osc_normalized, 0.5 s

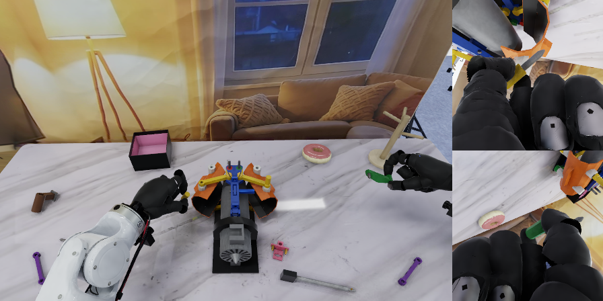R 494 -395 208, 6 77 -64, -95 23 19, 21, tips -54 -113 190, -42 -143 198, -50 -116 104, -25 -109 113, -14 -106 108. L 475 95 170, 32 -77 -56, 95 28 15, 11, tips -14 126 204, -5 133 200, -23 116 122, -2 109 119, 11 106 111. Camera 88 -19 703, 71 2 -70, 1 -100 -2

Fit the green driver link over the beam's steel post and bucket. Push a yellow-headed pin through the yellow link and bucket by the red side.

[-0.086, 0.286, 0.140, 0.173, -0.047, 0.306, 1.00, 0.000, 0.000, 0.000, 0.000, 0.000, 0.000, 0.000, 0.000, 0.000, 0.000, 0.000, 0.000, 0.000, 0.000, 0.000, 0.076, -0.053, 0.123, -0.342, -0.001, 0.138, 1.00, 0.000, 0.000, 0.000, 0.000, 0.000, 0.000, 0.000, 0.000, 0.000, 0.000, 0.000, 0.000, 0.000, 0.000, 0.000]
